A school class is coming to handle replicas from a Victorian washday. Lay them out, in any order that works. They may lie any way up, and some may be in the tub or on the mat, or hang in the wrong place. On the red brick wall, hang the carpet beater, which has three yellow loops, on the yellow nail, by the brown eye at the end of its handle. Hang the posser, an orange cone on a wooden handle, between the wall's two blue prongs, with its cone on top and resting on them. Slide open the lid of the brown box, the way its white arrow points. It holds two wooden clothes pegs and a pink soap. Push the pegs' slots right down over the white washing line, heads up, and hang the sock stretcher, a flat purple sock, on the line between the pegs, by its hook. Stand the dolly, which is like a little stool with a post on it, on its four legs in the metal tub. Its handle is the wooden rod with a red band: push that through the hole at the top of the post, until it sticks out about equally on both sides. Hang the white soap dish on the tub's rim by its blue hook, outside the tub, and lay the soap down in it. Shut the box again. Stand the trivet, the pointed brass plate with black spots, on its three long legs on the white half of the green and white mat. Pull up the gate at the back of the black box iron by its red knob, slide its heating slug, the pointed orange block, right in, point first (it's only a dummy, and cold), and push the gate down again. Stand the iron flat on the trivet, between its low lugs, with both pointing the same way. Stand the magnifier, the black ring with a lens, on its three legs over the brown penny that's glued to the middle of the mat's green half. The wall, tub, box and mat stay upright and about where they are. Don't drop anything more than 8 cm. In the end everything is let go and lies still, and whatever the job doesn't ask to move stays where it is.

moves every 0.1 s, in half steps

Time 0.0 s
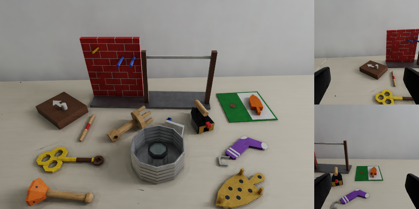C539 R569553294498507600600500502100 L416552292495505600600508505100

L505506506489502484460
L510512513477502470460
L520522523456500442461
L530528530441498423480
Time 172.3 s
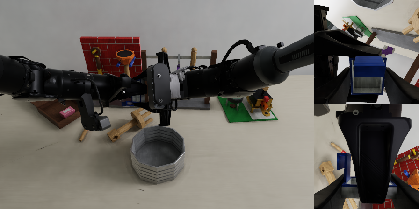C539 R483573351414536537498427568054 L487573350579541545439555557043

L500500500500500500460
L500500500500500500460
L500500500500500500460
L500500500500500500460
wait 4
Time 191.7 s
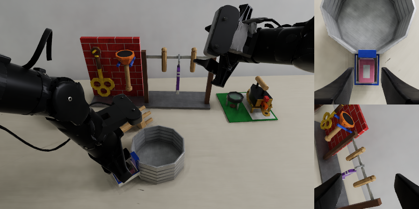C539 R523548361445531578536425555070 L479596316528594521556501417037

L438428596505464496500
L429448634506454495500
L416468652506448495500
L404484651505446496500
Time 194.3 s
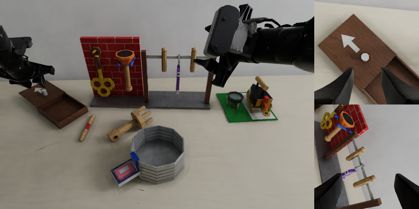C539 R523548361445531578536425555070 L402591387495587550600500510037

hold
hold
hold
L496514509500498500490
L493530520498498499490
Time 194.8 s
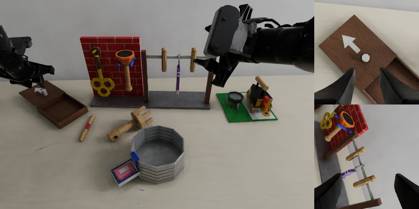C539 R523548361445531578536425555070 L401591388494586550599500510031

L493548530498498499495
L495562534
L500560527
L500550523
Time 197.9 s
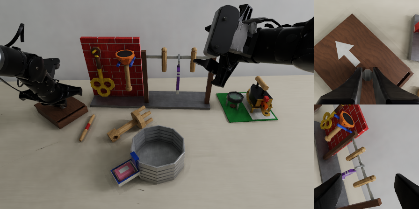C539 R523548361445531578536425555070 L422602377494586550599501512014

L511500488
L506500492
L505500494
L505500494
L505500494
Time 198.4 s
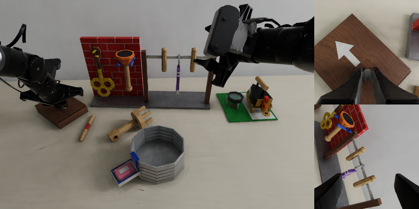C539 R523548361445531578536425555070 L423602376493586550599501512014

L504500495
L504500495
hold
hold
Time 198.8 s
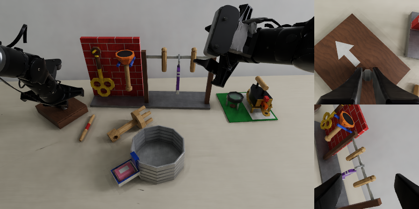C539 R523548361445531578536425555070 L423602376494586550599500512014

hold
hold
L498500499498500499524
L498500499498500499524
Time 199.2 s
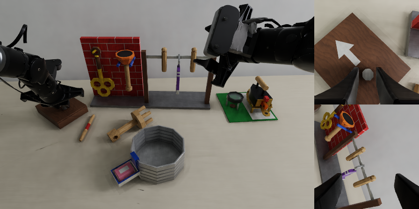C539 R523548361445531578536425555070 L423602375493587549599501512030

L499498502500500500515
L499498504
L499496504
L499496504
L499498504
L502476491
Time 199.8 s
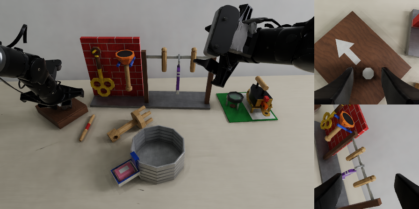C539 R523548361445531578536425555070 L423602375493587549599501512038

L503454480
L530456450495524504500
L561468426486548505500
L596494409484576505500
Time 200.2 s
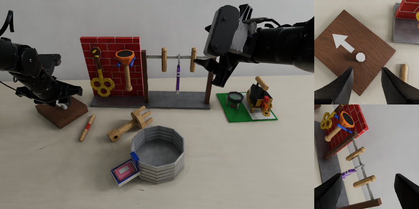C539 R523548361445531578536425555070 L426596369497588548600502502038

L615510404482592504500
L624510405490602500500
L625504407496604495500
L615496417506594492500
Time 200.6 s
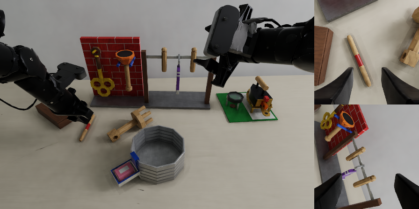C539 R523548361445531578536425555070 L448596352524590535583499444038

L607494428513586490500
L579504455512558491500
L555516477508536493500
L530516490502516497500
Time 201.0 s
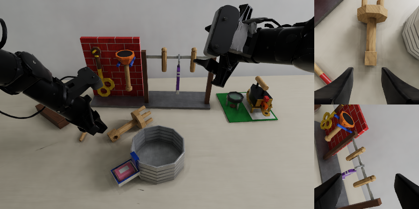C539 R523548361445531578536425555070 L461596346540587531560500420038

L512516494
L504514495
L501512496
L501512496
L501512496
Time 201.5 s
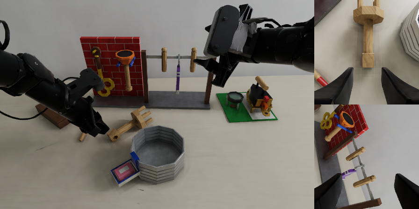C539 R523548361445531578536425555070 L461596345540586530559500419038

L501512496
L501508498
hold
hold
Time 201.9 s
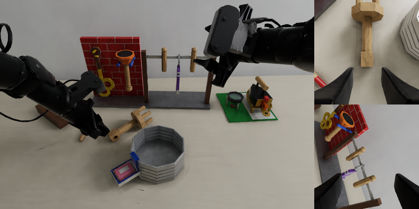C539 R523548361445531578536425555070 L461598345540587529559500419038

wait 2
L508514506
L514530511
L522546517
L526552525
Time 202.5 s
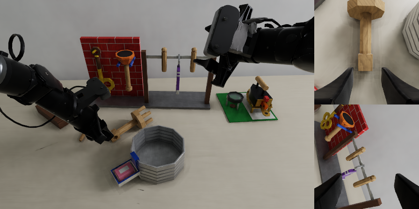C539 R523548361445531578536425555070 L464604346540587528559499419038

L525544526
L522534524
L512516517
L506502512
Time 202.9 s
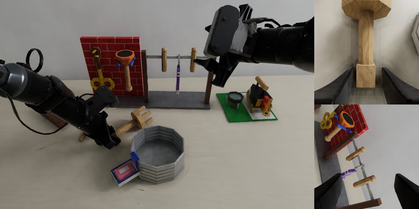C539 R523548361445531578536425555070 L467611348540587528559499420038

L504494508
L504492508
L502494507
L502492507
L501494506
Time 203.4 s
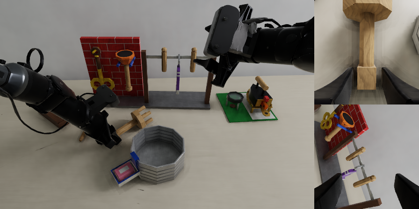C539 R523548361445531578536425555070 L467610348540587529559499419038

L500496503
hold
hold
hold
R500500500500500500470 L500498500502500501462
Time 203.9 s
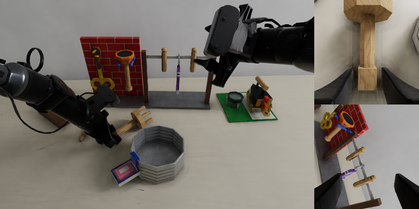C539 R523548361445531578536425555070 L467610349540587529559499419038

R500500500500500500470 L500498500502500501462
R500500500500500500484 L499498502502500501477
L500500500500500500478
L500500500500500500478
L500500500500500500478
hold
R477512488506490485500 L500474500
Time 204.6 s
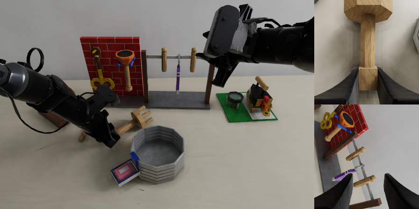C539 R523548361445531578535425555041 L467610349540587529559500420022

R455522476510478470500 L500448500498498499490
R421538453523460442500 L516414482487476480490
R396552432532446424500 L531392466478456463490
R387558420543434412500 L547386445464438445490
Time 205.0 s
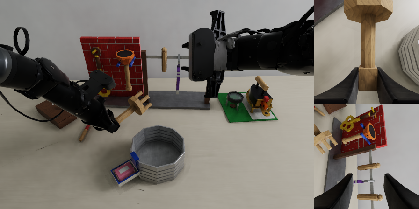C539 R511553353439539569498412548041 L469596347544584532570489430022

R391560413549430412500 L555392431454430435490
R403556419551434419500 L552404431451434435490
R413554427551438426500 L545414437453442439490
R434546458537456448500 L533436452463458452490
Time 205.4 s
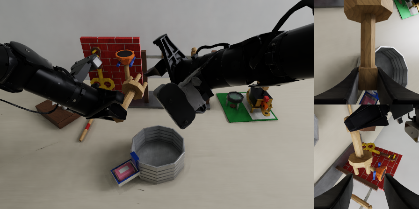C539 R495560341434548557451414516041 L476582339558575532581455462022

R452542484522472467500 L525452464472470464490
R474528501510488483500 L515474476483486480490
R487510508506496492500 L509488484490494490490
R492502507 L506494489495500496490
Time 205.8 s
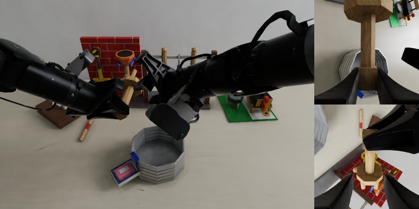C539 R490565338434553553439421502041 L479576335563570533577441478022

R494500505 L504496491
R495502504 L504496491
R495502504 L503498492
R495502504 L503498492
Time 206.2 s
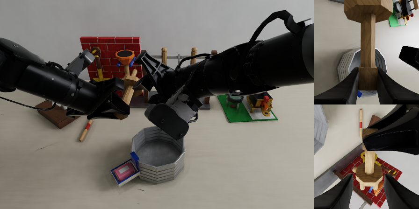C539 R490565339434553554438421501041 L479576335564570532577440478022

L502500494
hold
hold
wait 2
R487506510499500502494
